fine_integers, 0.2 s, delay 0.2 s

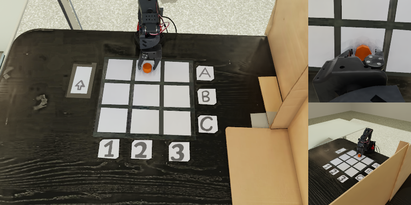R 124 16 19, 17 4 -98, 13 -99 -2, 42. Camera 744 71 795, -53 -3 -85, -10 99 3
12360,1610,1900,-30901,-1941,-2694,4215

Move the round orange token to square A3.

12244,1130,2614,-30952,-1342,-2799,1721
